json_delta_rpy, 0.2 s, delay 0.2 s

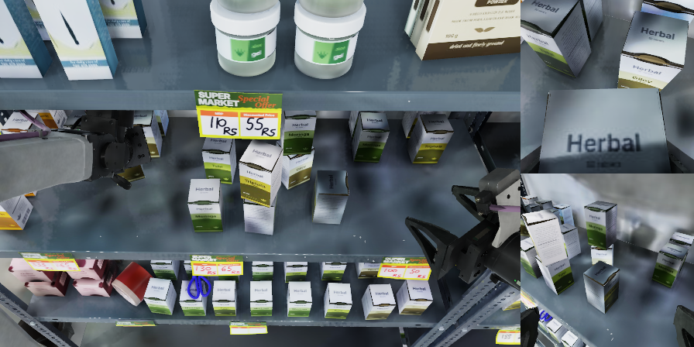R 227 -207 222, 80 56 -22, 57 -82 0, 90. L 426 308 122, 68 27 -69, 36 -93 -1, 54. Camera -82 34 672, 63 1 -77, 1 -100 0

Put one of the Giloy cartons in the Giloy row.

{"left": {"position": {"x": 10.0, "y": 0.8, "z": -1.3}, "rotation": {"roll": 0.2, "pitch": -0.4, "yaw": -4.4}, "grip": 0.49}}
